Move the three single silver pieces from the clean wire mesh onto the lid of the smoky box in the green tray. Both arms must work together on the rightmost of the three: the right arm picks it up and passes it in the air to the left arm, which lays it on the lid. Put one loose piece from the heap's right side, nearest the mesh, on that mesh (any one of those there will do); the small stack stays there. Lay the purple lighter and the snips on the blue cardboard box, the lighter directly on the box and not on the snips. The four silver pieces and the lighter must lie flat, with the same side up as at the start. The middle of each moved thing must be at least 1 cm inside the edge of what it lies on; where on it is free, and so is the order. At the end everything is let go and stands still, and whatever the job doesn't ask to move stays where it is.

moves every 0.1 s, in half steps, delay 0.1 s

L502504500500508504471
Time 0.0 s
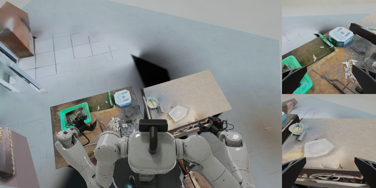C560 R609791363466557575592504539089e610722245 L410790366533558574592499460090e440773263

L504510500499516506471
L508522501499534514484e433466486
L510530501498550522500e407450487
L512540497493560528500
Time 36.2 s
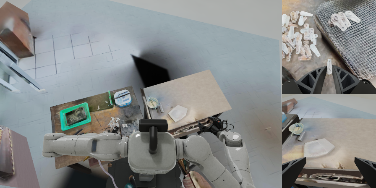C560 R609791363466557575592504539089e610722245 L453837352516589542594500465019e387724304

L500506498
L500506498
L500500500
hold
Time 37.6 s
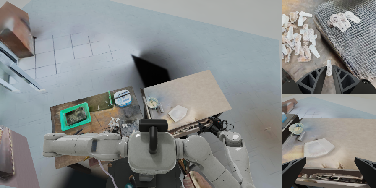C560 R609791363466557575592504539089e610722245 L454837352516589542594500465016e388725304

hold
L496502500
L496502500
L496502500
L496502500
L496502500
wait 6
L496494500
L496488500
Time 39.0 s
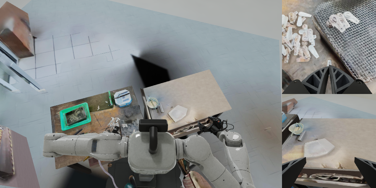C560 R609791363466557575592504539089e610722245 L454837352516589542594500465009e387724304

L500466500
L502450502
L508440505502518500500
L514436503502534500500
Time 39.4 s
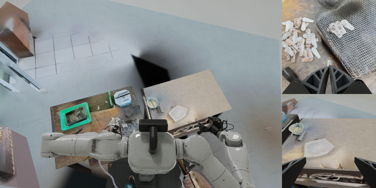C560 R609791363466557575592504539089e610722245 L455830352517589541593499462009e387719303

L529450509504538500500
L547466508502538500500
L556490507502534500500
L555508511504532498500
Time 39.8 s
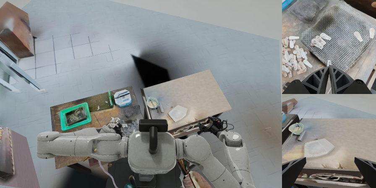C560 R609791363466557575592504539089e610722245 L461822352527590535579500438009e387714302

L536522505500520498500
L516526505500506498500
L508520503
L504514496
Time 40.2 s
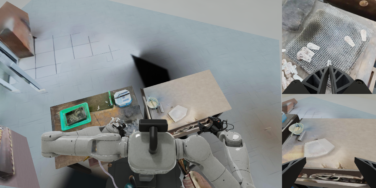C560 R609791363466557575592504539089e610722245 L467826353532589533571501430009e387721304

L502506496
L502504496
L504502498
hold
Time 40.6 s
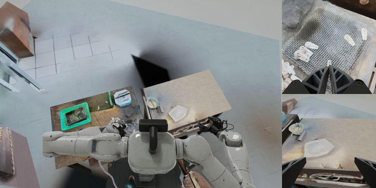C560 R609791363466557575592504539089e610722245 L467827353532589533571500429009e387722305

hold
hold
hold
L500500498500500500511
L500500498500500500511
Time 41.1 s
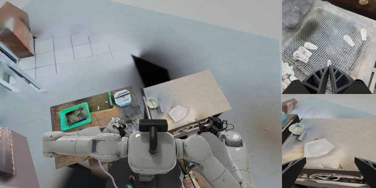C560 R609791363466557575592504539089e610722245 L468828353532589533571500429011e387722305

L500500500500500500506
hold
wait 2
L504486500
L508474501
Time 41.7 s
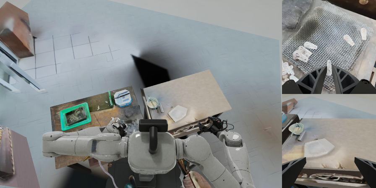C560 R609791363466557575592504539089e610722245 L468827353532589532571500430019e387722305

L512476505502528502500
L513484507504558504500
L509490515507570507500
L508492517507576507500
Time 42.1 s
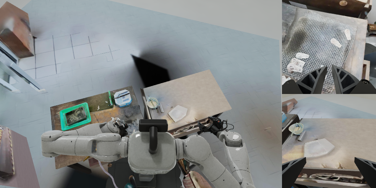C560 R609791363466557575592504539089e610722245 L471824352539590522547501412019e387722305

L514494517505580507519
L516494520507580507519
L520494520508580505509
L520494518507580507500
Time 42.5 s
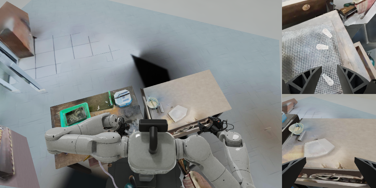C560 R609791363466557575592504539089e610722245 L473823352541591499488505401037e389728311

L520494518507580507500e531564553
L525494516506582505500e539566556
L527500511504580504500
L527500511504580504500
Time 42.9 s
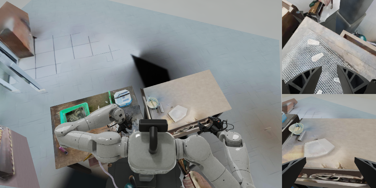C560 R609791363466557575592504539089e610722245 L476823354529593479432505427037e396739322

L525498512506580505500
L525498514506580505500
L523498512505574507500
L521498510506568505500e550496567
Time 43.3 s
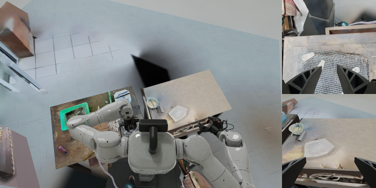C560 R609791363466557575592504539089e610722245 L480824355510595470402503478037e406746336

L519500508504552502500e539484558
L513500511504540504500
L509506509502522502500
L512512505e514482523
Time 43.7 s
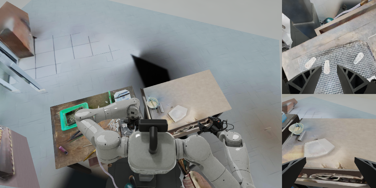C560 R609791363466557575592504539089e610722245 L483824356497595470401501513037e414745346

L504508502e506480519
L497500506
L500498504
hold
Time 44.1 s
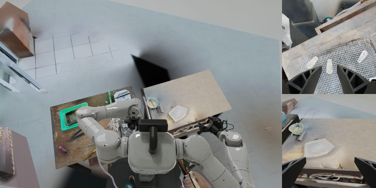C560 R609791363466557575592504539089e610722245 L484826356496595470401501515037e415743348

hold
L498502502500500500484
L498504502500498500484
L498506502500498500491
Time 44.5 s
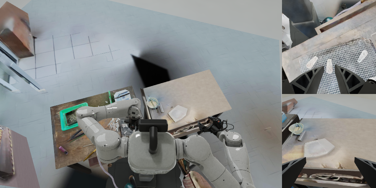C560 R609791363466557575592504539089e610722245 L484826356496595470401501515026e415743349

L496506500e502470518
L496506498e504462524
L493502509
L499504506
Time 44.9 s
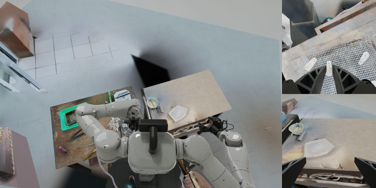C560 R609791363466557575592504539089e610722245 L484827356497595470401501514021e415739351

L500506502
L500504500e506474519
L500504498e508468521
L495502506
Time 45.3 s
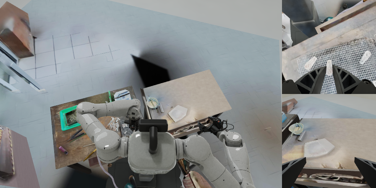C560 R609791363466557575592504539089e610722245 L484828356497595470401501513021e416737353

L500500500
hold
hold
hold
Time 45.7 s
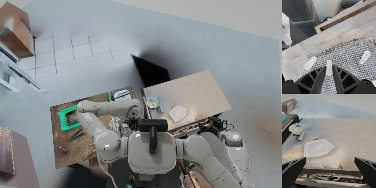C560 R609791363466557575592504539089e610722245 L484828356497595470401501514021e417735354

L500502500
hold
hold
Le502490504
Le502490504
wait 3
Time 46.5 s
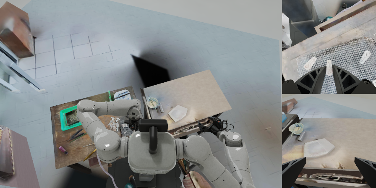C560 R609791363466557575592504539089e610722245 L484828356497595470401501514021e417734355

L500502500498500500489
L500502500498500500489
L500502500500500498494
hold
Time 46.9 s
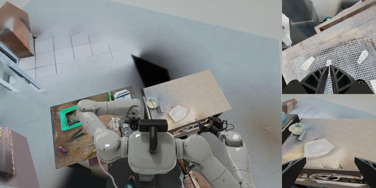C560 R609791363466557575592504539089e610722245 L484828356497595470401501514011e417733355

hold
hold
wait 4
L498492500
L498482500
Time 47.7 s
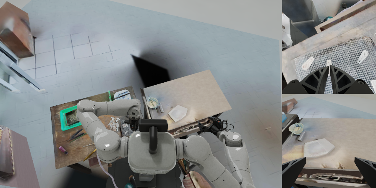C560 R609791363466557575592504539089e610722245 L484828356497595470401502514011e416733354

L486460505500494500500
L471444511500488500500e469452489
L444456521502472500500e447450467
L421472529504460502500
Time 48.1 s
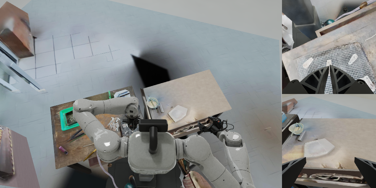C560 R609791363466557575592504539089e610722245 L480820356499595469400502508011e412728352

L409488528500456502500
L411494526500456500500
L409498526500454500500
L409498526500454502500
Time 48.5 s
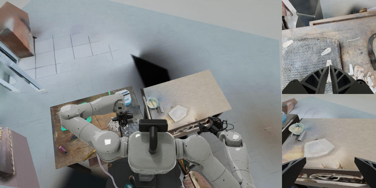C560 R609791363466557575592504539089e610722245 L463818361508595470403501478011e399722339

L409498526500454502500
L411498526502454500500
L409500526502454500500
L409498526500454500500
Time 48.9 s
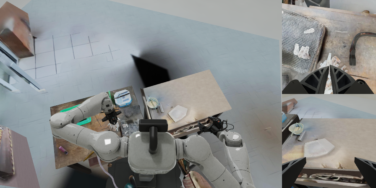C560 R609791363466557575592504539089e610722245 L446818366517595474415501448011e392719327

L409498526500456502500
L409498526502456502500
L409498526502454500500
L407498525500454500500
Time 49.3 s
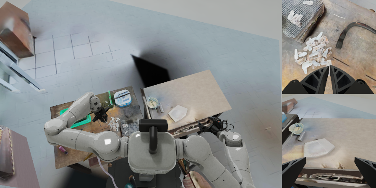C560 R609791363466557575592504539089e610722245 L428818371523595481436500424011e389718318

L409498524500456502500
L411500524500456502500
L410500522500456500500
L410500522500456500500
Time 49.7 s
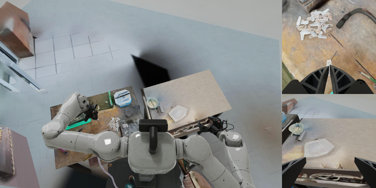C560 R609791363466557575592504539089e610722245 L410818376528595489463500407011e388717314

L410500522500456502500
L410500522500456502500
L412502522500456502500e502516504
L414504522500456500500e503520510
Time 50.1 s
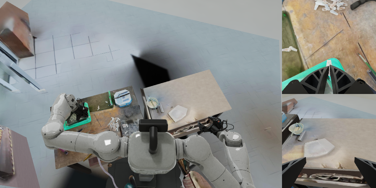C560 R609791363466557575592504539089e610722245 L391817381530596499495500400011e388718314

L425520511498460500500
L429528509498464502500
L459534510500476500500
L480540502498486500500
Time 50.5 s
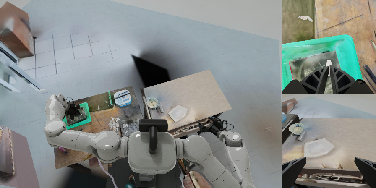C560 R609791363466557575592504539089e610722245 L376821385529596507522501402011e389721317

L494532497498494500500
L498522498
L500510498
L500504498
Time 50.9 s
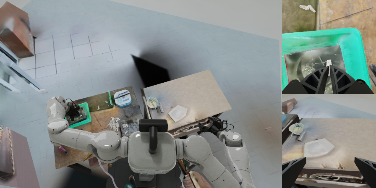C560 R609791363466557575592504539089e610722245 L375826385528596508526500404011e390724320

hold
hold
R486502503500494500460 L500500500500500500511
R471506507500488498460 L500500500500500500511
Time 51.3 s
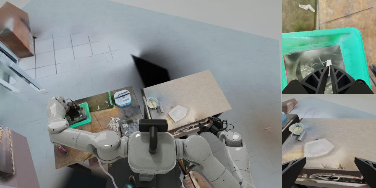C560 R608791363466557575592503539082e611722246 L375826385528596507526500404013e390724320

R436512516502472496460 L500484500500500500506
R407516523504460496473 L500468500
R385520527504450496485 L525440492505494492500
R375522530502446496495 L554424481509488487500
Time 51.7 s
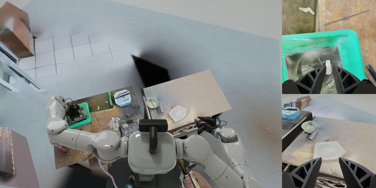C560 R594794367452556567581500559031e617723254 L377822385529595507527499404021e389722317

R375522530503446494500 L586446464512484483500
R377522531505446494500 L609474454512482479500
R375524522503446494500 L622492441510482477512
R374526516503444494500 L622498439508480479512
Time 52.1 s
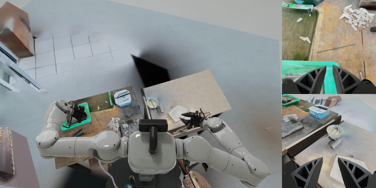C560 R568798373432557546553495585029e628722277 L396813379540589520539503408024e387713300

R374528498503444494500 L622498437508482479506
R377532480503444492500 L624498439510482479500e508452457
R379534463503444492500 L624498439508482479500e509454471
R382534453503444492500 L625506429504484478500
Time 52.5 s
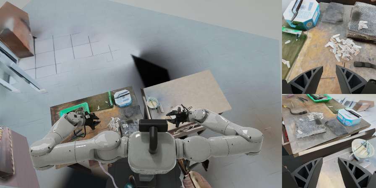C560 R542803372421559518515491598029e631716311 L422812369550579535552505415033e388706288

R382534449503444492500 L616504439506482478500
R382532453503446494500 L610500446506484478500
R380530453505444494500 L588500456505488484500
R382530453505444494500 L572500465503492490500
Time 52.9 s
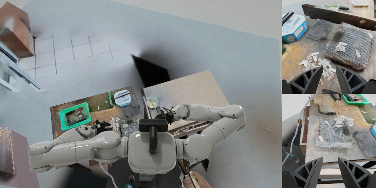C560 R518810362423563488476489596029e618715340 L445812359556569546563501422033e389702286

R391534458503450494500 L550500477501496494500
R403538463504454496500 L534500483e497498516
R434546476504464496500 L515500491e499496512
R461550486502472496500 L509500493
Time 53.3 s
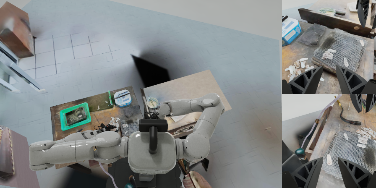C560 R498818354434566464444488582029e597720359 L454812355556567549565500424033e388702288

R484540495500486498500
R494526499
R500514500
R500506500
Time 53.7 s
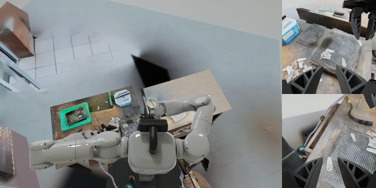C560 R494824353438567459436488576029e589725363 L455812354557567548565499424033e388702288

hold
hold
R500504500500500500492
R502508500500500500492
R502510500500500500495
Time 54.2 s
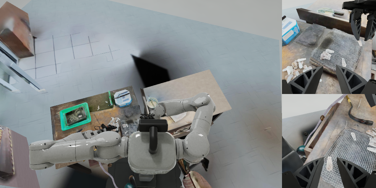C560 R494825353438567459436488576023e589726363 L455812354557567548565499424033e388702288

R502508500
R500508500
R500508500
R500510500
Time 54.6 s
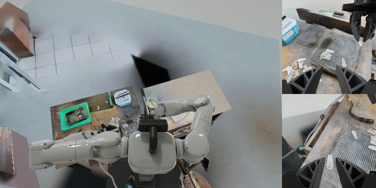C560 R495827353438567459436488576021e588727363 L455812354557567548565499424033e388702288

R500508500
R500506500
R500504500
R500506500
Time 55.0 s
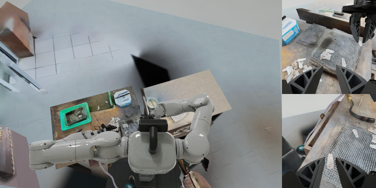C560 R495828353438567459436488576021e588728363 L455812354557567548565499424033e388702288

R500506498
R500506498
R500506500
R500500500
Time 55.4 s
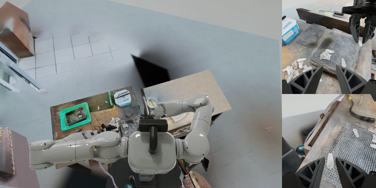C560 R494828353438567459436488576021e588728363 L455812354557567548565499424033e388702288

hold
hold
hold
R500502500
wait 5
R500502500500500500489
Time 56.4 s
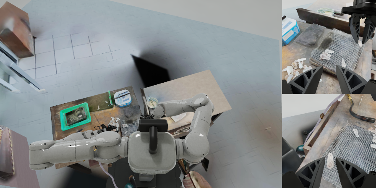C560 R494828353438567459436488576021e587728363 L455812354557567548565499424033e388702288

R500502500500500500489
R502502498500500500494
R502504498
R502504498
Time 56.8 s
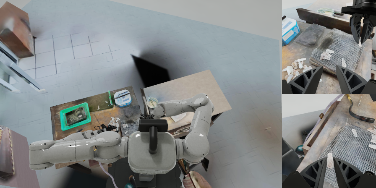C560 R494828354438567459436488576012e587728363 L455812354557567548565499424033e388702288

R502502498
R502502498
R502502498
R502502498
R502502498
R502502498
R502502498
R502502498
R502502498
R502488498
R502474498
R482446518496500496500 L506500505
R460426538495500491500 L511500511
R436438560497498492500 L532498525
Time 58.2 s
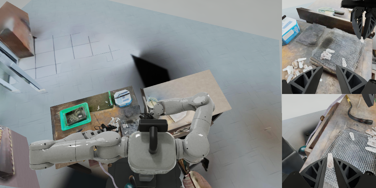C560 R492822355441568457436493577012e586725364 L455813355556567548565500424033e388703289

R427460570497498490500 L545498536500502500500
R436478564497500492500 L555496539
R445484553499500494500 L552494541500500500500
R465492533 L545494534
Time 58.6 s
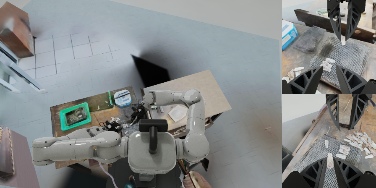C560 R480814367446571454435500576012e574722368 L463813361555569547565500424033e387708294

R474492520 L540494528
R489496509 L524498518
R496496504 L519496512
L509498507
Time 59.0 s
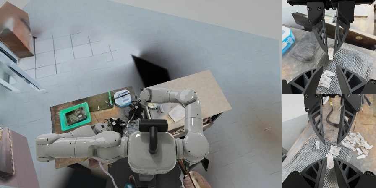C560 R476814371447572455436501576012e568723368 L469813366555569547565500424033e386712298

L506498505
hold
hold
L508502505500502500492
L513506507500502500492
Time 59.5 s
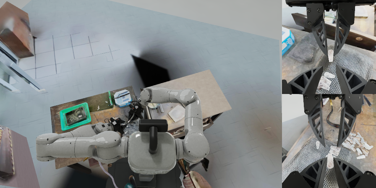C560 R476813371447571455435501576012e568723368 L469813366556568547565500424031e386713299

L521506512500500500495
L523506514
L519502512
L511500509
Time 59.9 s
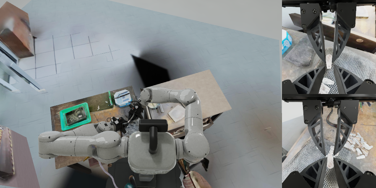C560 R476813371447571455435500576012e568723368 L473814368555569547565499424025e387716302

L505500507
L504500504
hold
hold
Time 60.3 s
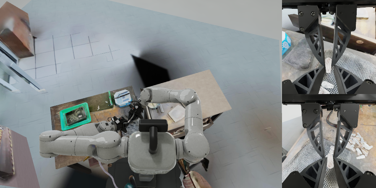C560 R476813371447571455435500576012e568723368 L474814369556569547565499424025e387717304

hold
L500500502500500500482
L500500500500500500482
L500500500500500500493
hold
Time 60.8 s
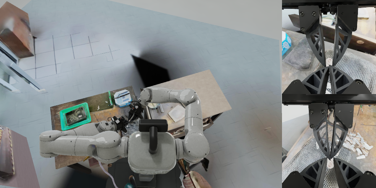C560 R476813371447571454435501576012e568723368 L474814369555569547565500424008e387717304

hold
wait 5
R500500500500500500513
R500500500500500500513
R500500500500500500508
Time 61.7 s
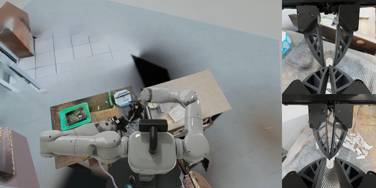C560 R476813371447571455435500576020e568723368 L474814369555569547565500424008e387717304

hold
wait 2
R513496509
R524490518
R564482528500512498500 L488500503
